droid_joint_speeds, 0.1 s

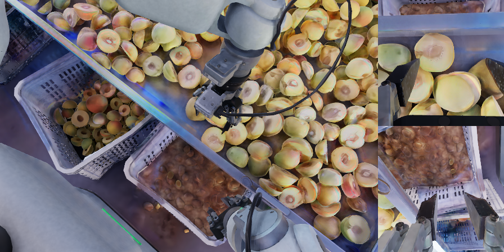R joints -60 -45 21 144 -99 23 29, 239 -180 484, 10 34 -94, -96 27 0, 33. L joints 130 81 -92 -79 -40 -34 80, 383 -51 477, -34 -3 -94, 0 100 -3, 75. Camera 169 -163 1160, 24 20 -95, 63 -78 -1

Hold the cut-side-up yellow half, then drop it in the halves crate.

[0.15, -0.03, -0.11, -0.02, -0.01, -0.03, 0.13, 0.66, 0.09, 0.17, -0.01, 0.22, -0.07, -0.13, 0.11, 0.25]
